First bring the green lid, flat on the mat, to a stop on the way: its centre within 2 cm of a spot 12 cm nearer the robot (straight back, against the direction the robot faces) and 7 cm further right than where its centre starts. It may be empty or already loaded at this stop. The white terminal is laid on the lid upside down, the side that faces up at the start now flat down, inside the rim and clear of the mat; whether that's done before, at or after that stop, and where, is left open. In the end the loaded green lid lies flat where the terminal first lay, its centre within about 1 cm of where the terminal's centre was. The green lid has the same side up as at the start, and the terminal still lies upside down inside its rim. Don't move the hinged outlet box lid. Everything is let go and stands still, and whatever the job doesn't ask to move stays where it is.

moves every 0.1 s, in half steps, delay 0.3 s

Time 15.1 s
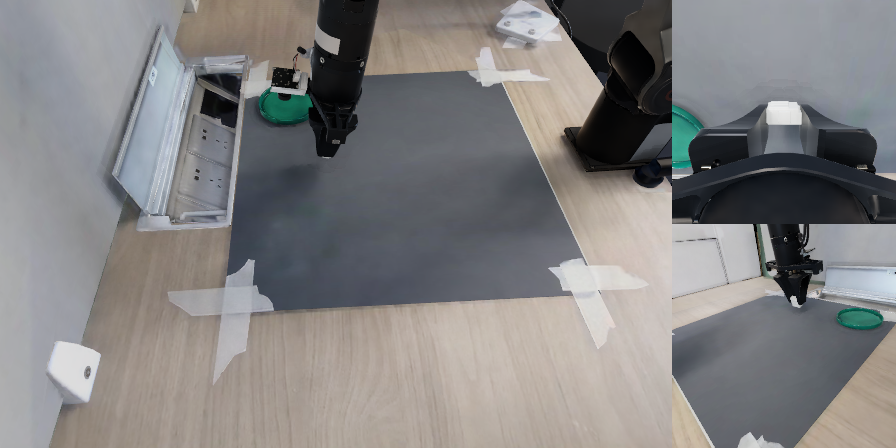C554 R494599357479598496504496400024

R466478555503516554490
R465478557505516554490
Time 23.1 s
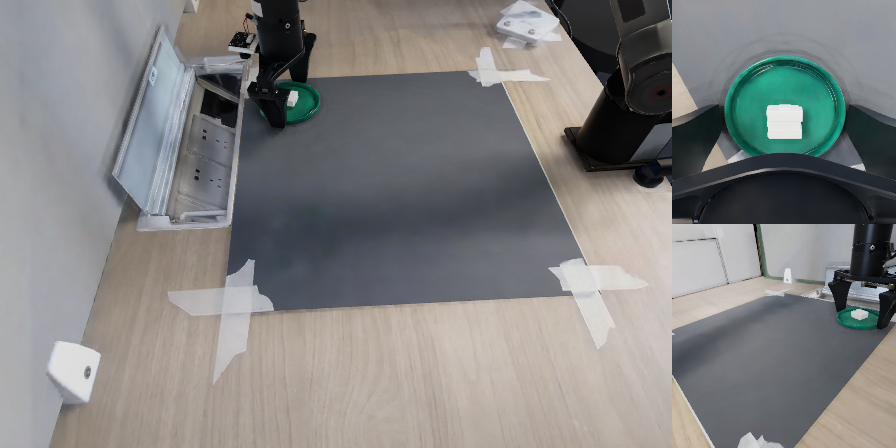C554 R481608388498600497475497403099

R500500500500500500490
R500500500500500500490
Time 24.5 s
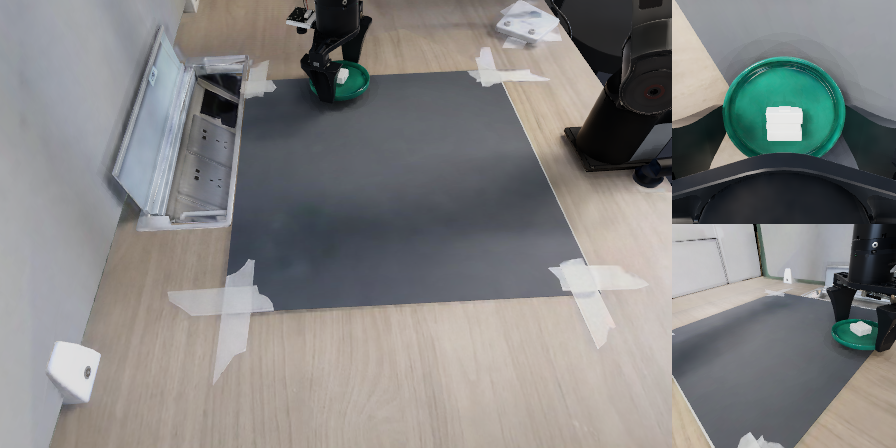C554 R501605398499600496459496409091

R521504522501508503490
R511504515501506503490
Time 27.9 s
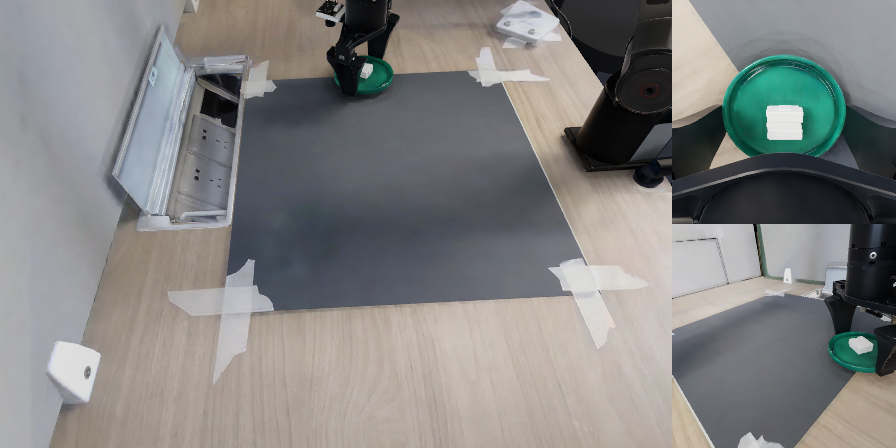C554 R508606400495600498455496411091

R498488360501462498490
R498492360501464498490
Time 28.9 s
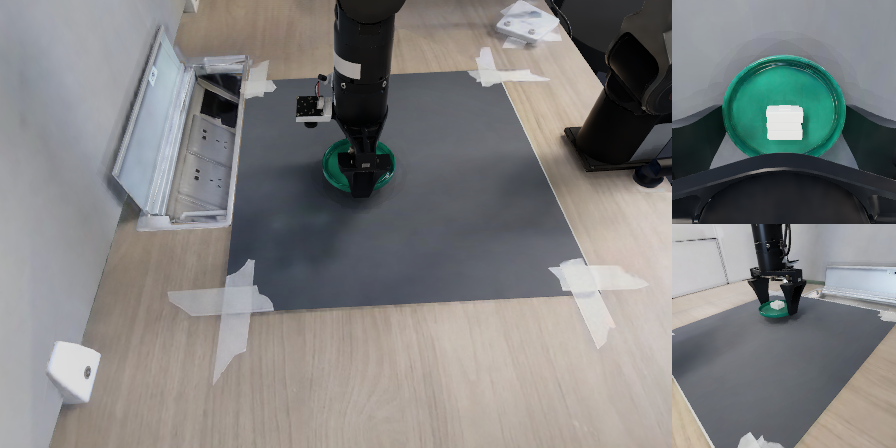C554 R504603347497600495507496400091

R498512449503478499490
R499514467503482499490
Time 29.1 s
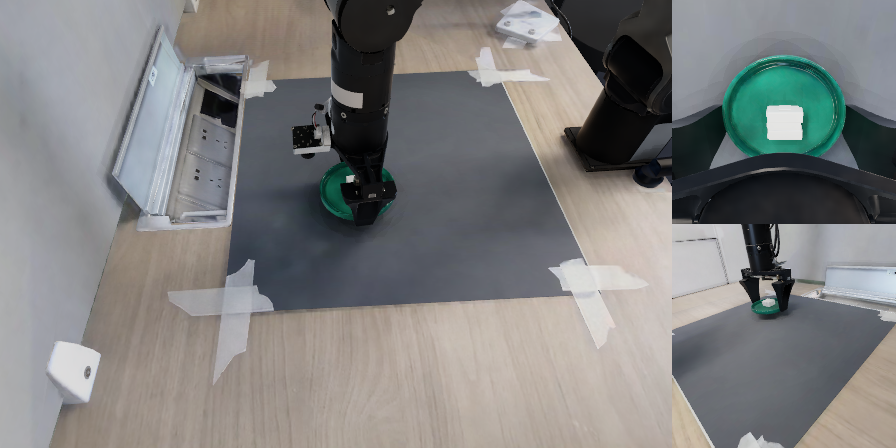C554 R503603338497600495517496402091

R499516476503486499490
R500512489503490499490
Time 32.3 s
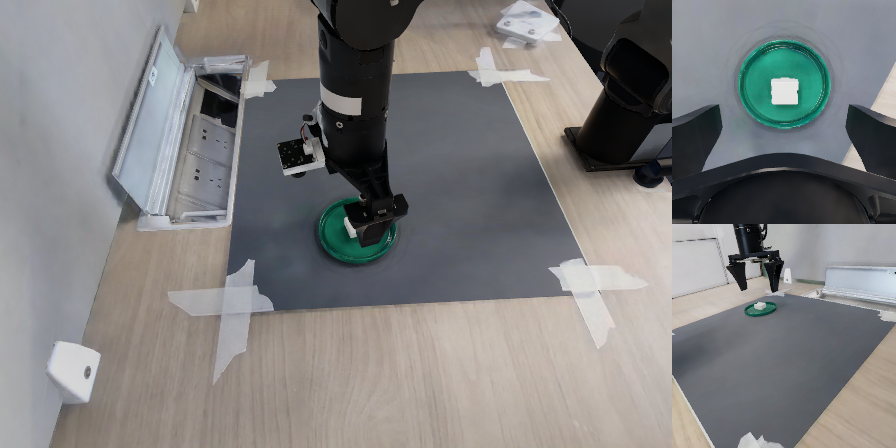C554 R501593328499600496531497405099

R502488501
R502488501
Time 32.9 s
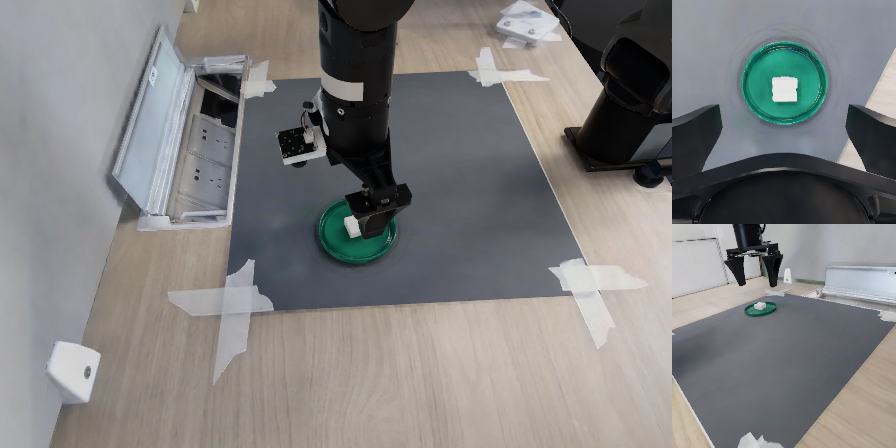C554 R502591328499600496531497405099

hold
hold
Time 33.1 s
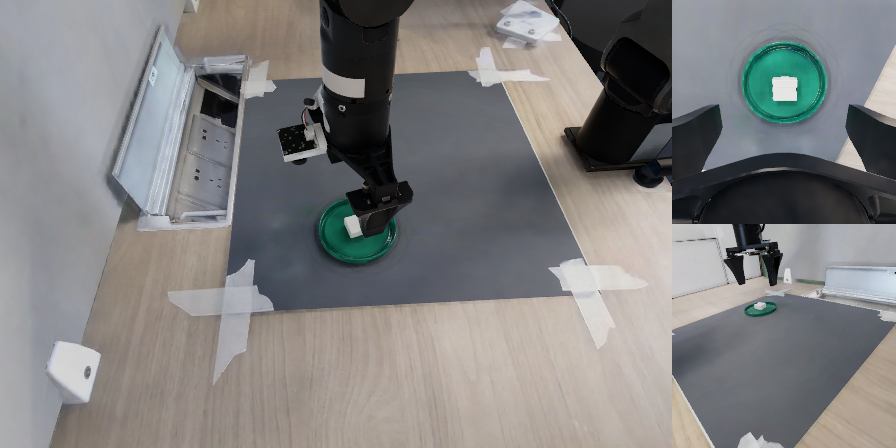C554 R502590328499600496531497405099

hold
hold
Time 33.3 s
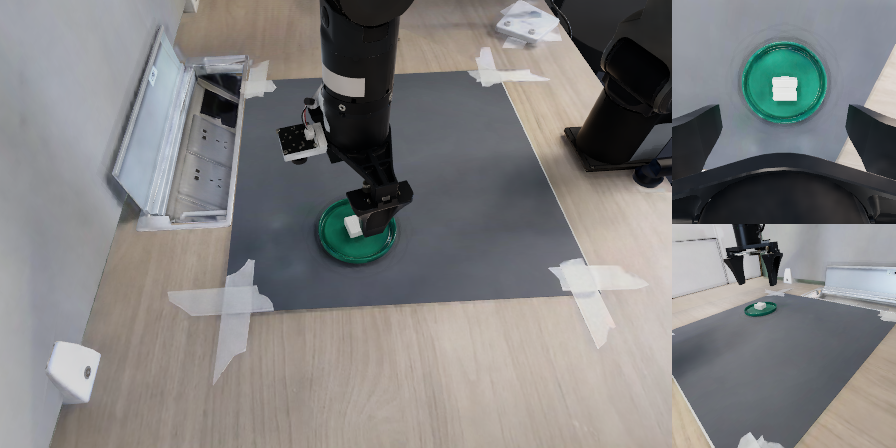C554 R502590328499600496531497405099

hold
hold
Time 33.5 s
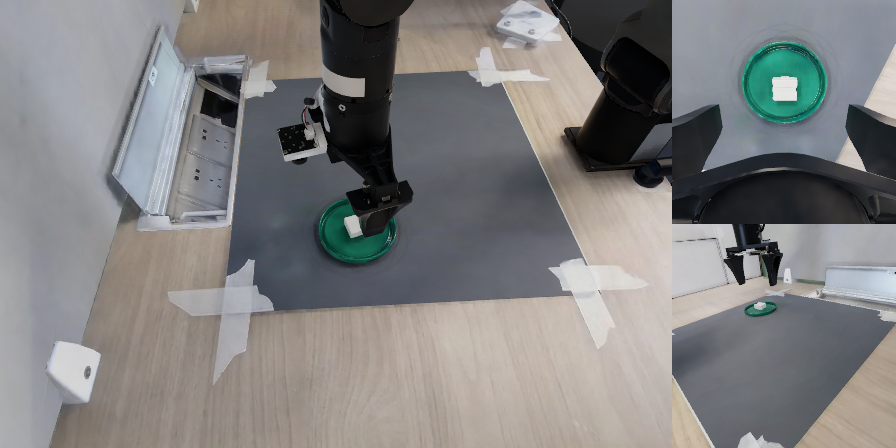C554 R502590328499600496531497405099

hold
hold
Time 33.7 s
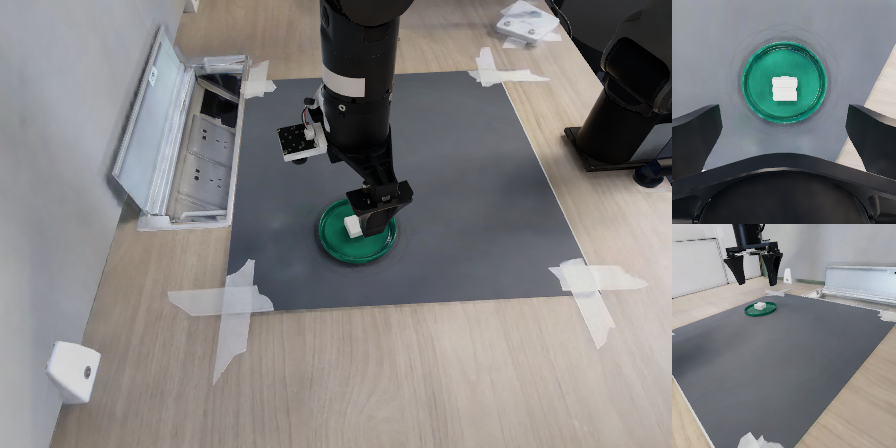C554 R502590328499600496531497405099

hold
hold
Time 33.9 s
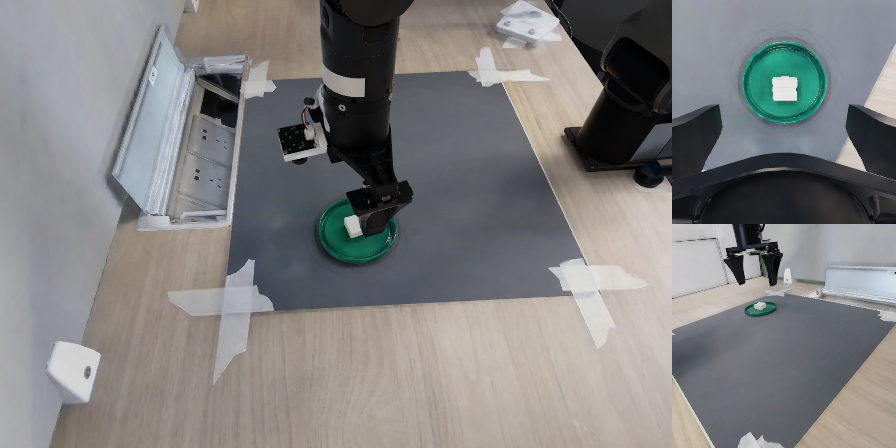C554 R502590328499600496531497405099

hold
hold
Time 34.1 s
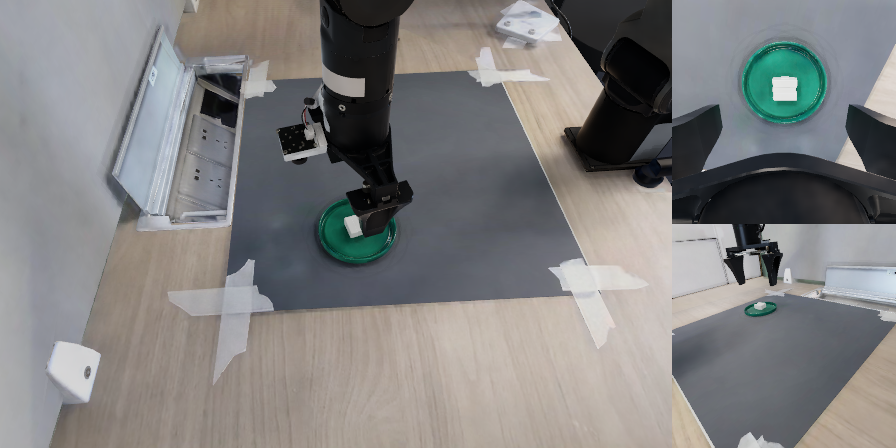C554 R502590328499600496531497405099

done
